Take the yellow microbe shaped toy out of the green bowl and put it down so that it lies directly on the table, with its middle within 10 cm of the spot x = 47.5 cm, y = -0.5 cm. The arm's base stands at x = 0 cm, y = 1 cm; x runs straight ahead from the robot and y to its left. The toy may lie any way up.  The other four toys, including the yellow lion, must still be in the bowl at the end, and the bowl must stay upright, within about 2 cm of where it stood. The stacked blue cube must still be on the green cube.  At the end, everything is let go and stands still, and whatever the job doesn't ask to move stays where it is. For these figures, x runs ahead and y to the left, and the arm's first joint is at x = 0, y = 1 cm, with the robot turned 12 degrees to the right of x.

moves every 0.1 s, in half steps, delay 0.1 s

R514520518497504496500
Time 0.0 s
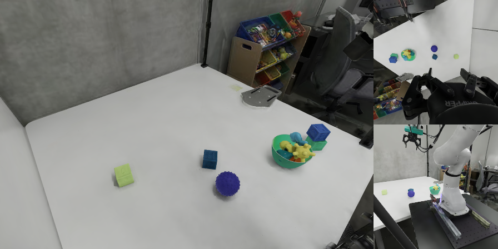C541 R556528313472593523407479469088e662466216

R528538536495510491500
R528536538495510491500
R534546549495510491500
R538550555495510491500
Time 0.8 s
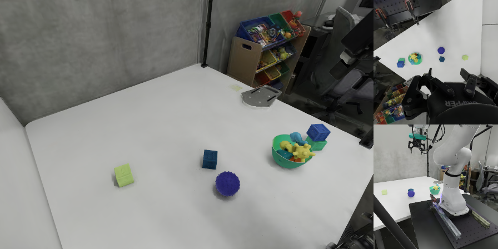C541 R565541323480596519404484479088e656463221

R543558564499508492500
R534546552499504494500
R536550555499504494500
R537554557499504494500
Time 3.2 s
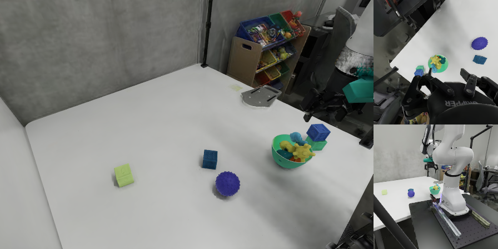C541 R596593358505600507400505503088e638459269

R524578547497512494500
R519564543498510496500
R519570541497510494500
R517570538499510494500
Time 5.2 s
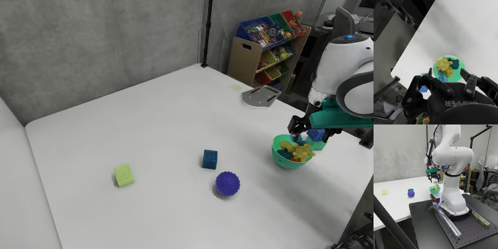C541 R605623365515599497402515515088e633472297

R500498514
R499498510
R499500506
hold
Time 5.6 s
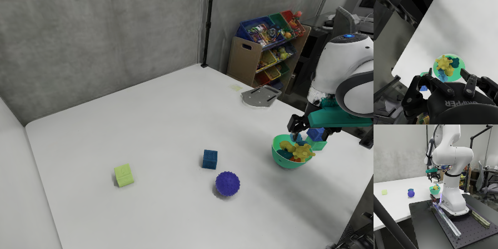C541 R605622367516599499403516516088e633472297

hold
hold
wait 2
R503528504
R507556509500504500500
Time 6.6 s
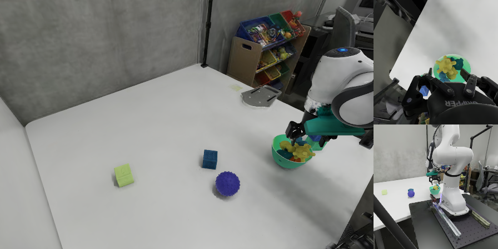C541 R607632367516599498403516519088e631478303

R501548506
R499528506
R497512506
R498502504
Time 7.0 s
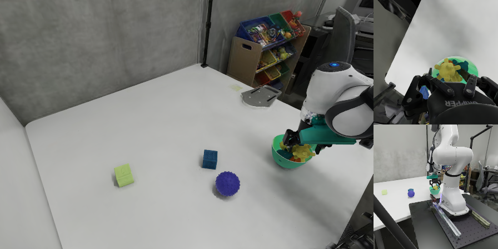C541 R607641367516599497403516520088e629483308

hold
hold
R500498502502502500460
R500498502502502500460
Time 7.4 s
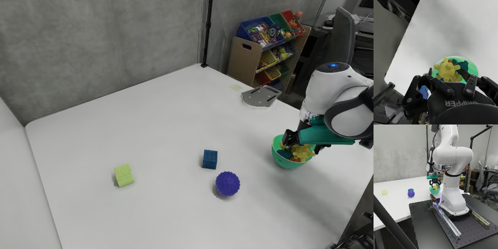C541 R607641368516599498403516520087e628484309

R500498500502502500460
R500498498500500500460
R500498498500500500460
R500498498500500500460
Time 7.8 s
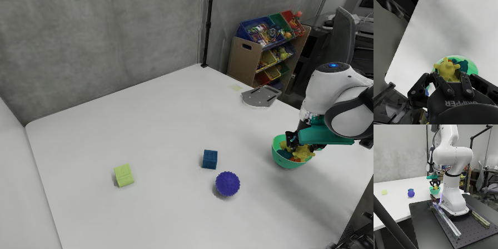C541 R607641368516599498404516521050e628484309

R500498496500500500460
R500498496500500500461
R500498496500500500462
R500498496500500500462
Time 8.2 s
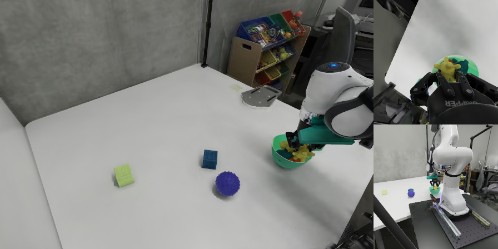C541 R607641368516599498404516521039e628483309

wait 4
R500482498
R500466498
R498436496
R499408494
R492380485
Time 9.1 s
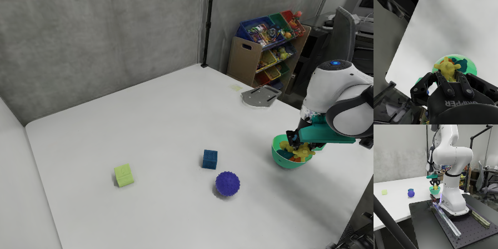C541 R607638369516599500403516521039e629481306

R485362476
R489392474494500501490
R497428475494498501490
R505464478492498501490
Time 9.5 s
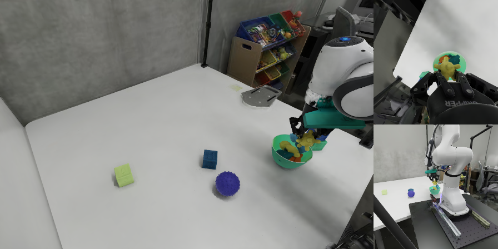C541 R604622368517599501404516522039e631473298

R508488483492498501490
R506496487492498503490
R503496490492496503490
R500494496494496501490
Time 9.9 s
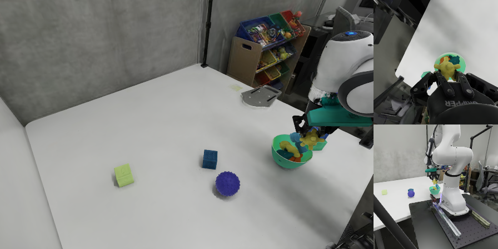C541 R605620366516599500404516522039e632471295

R500492498
R498492502
R496494503
R498496504
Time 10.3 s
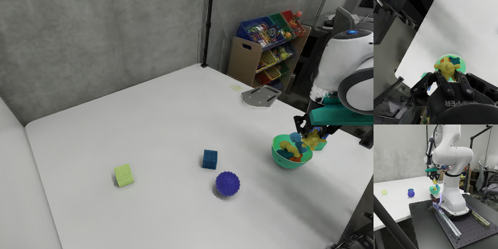C541 R605620365516599498403516520039e632471295

R500500504
hold
hold
hold
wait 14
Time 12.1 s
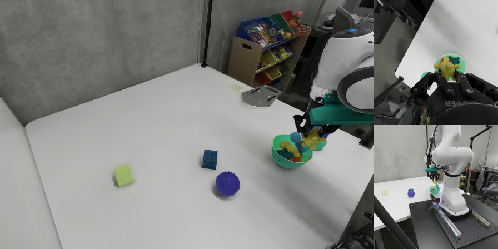C541 R605619366516599498403516520039e632471294

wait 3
R478494483500500504490
R456488466501498506490
R434488448501498510490
R420490432501498510490
R422488426503500510490
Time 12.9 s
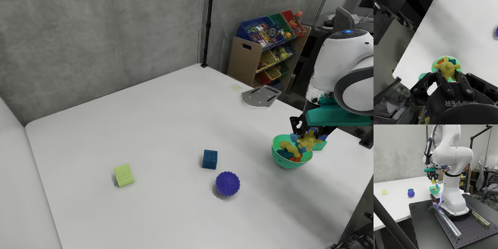C541 R599620363515599498403515518039e631471294

R426500427505502511490
R432512427505504511490
R438522432505504511490
R445540439503504512490
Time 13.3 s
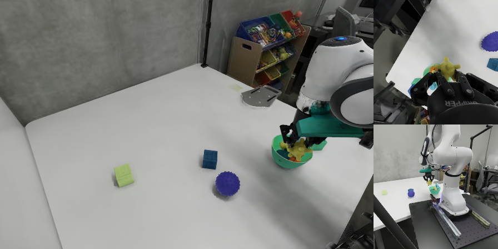C541 R588622354511599498402511516039e628471293

R448558447503504512490
R453572454503504512490
R460586463501502510490
R469594472503502510490
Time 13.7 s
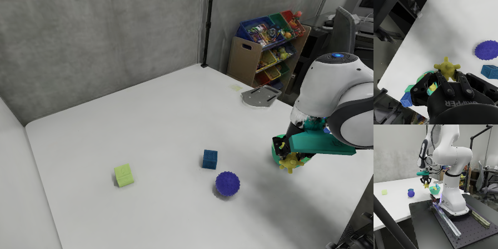C541 R581629347507600498402507516039e624473295

R476596479503502508490
R481592490503502508490
R482582496503502506490
R484568500503502506490
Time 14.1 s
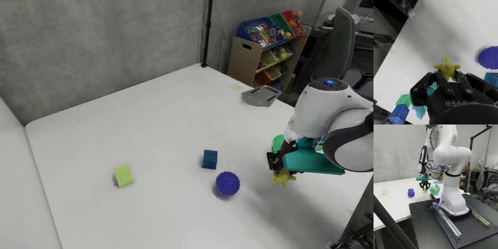C541 R578642343503600498401504516039e619481301

R486554502503502506490
R488534503503502504490
R488528503505502505490
R490522503505502505490
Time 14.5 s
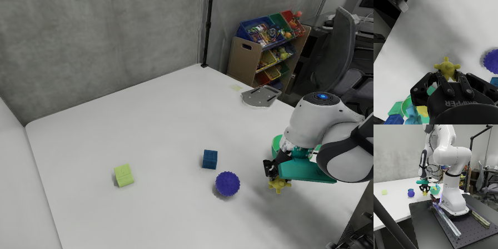C541 R578650342502600498401502515039e615487306

R490520501
R490520499
R490520499
R490518501
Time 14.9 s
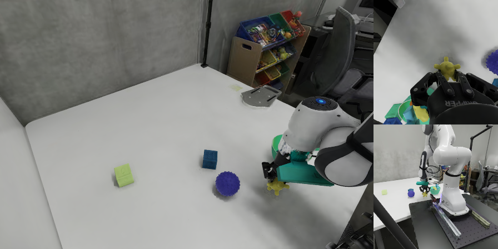C541 R577653343501600498401502515039e613489307

R490516501
R492514501
R492508499
R492504499
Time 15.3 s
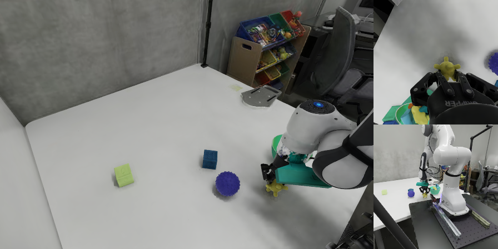C541 R577656343501600499401502515039e612491308

R492502499504502502540
R492500499504502502540
R492500499504504502540
R494500497502502502540
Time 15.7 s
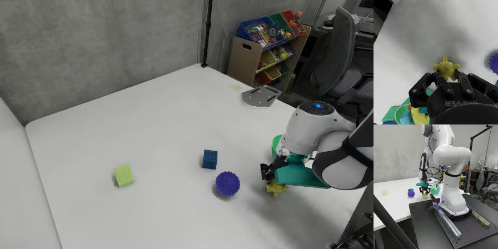C541 R577656343501600499401501515052e612492308

R496500498500502502532
R500500498500502500522
R500498498500500500513
hold
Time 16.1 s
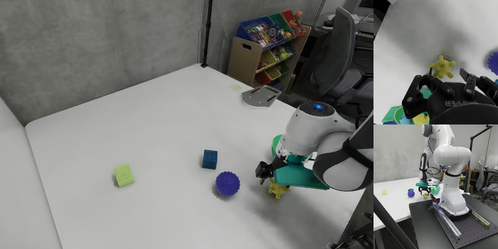C541 R576656343501600500401501516087e611492308

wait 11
R500476500
R500452500
R500410498
R502372496
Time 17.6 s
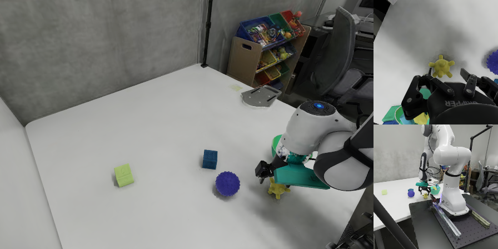C541 R575654343500600501401500516088e612490307

R509346495
R515330494
R518370488
R520416484
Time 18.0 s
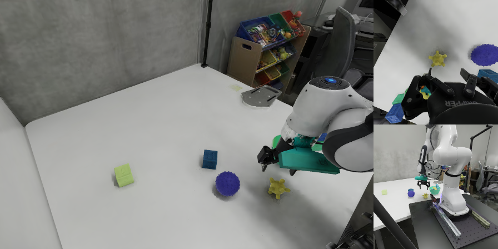C541 R574636345499600502401499517088e620479300

R518460482
R512488481494500499500
R508498487494500499500
R505498493494500499500
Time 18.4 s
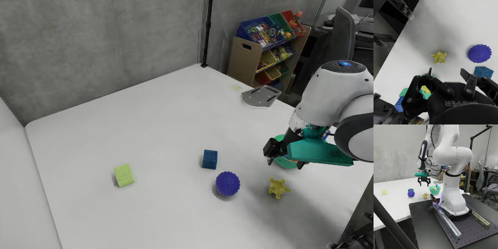C541 R576629343500600502401500517088e624473294

R502496496
R500494500
R500494502
R498494504
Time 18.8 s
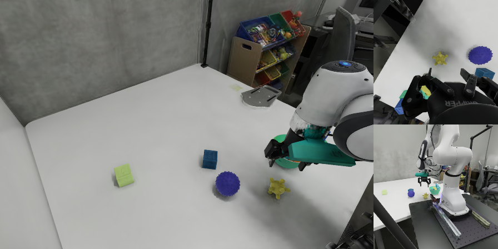C541 R576629342500600500401500516088e624473294

R498496504
R498498504
hold
hold
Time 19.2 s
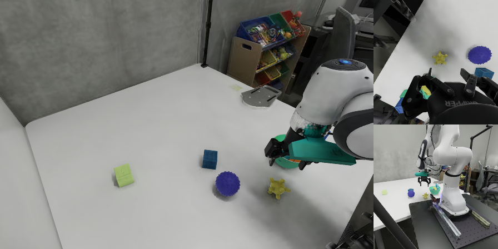C541 R576628343501600500401501516088e624472293

hold
hold
hold
hold
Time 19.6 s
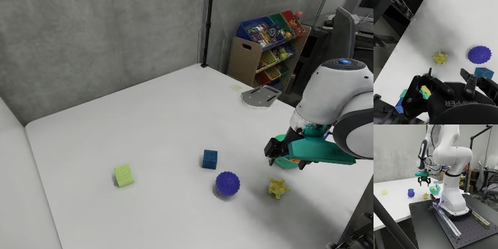C541 R576628343501600500401501516088e624472293

hold
hold
hold
hold
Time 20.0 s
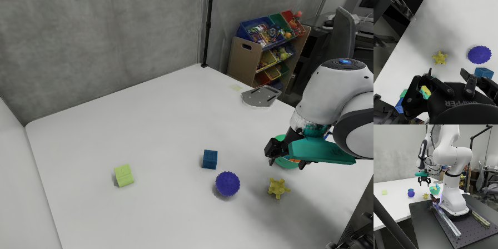C541 R576628343501600500401501516088e624472293

hold
hold
hold
hold
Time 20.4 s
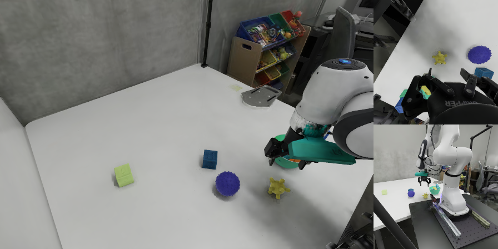C541 R576628343501600500401501516088e624472293

done
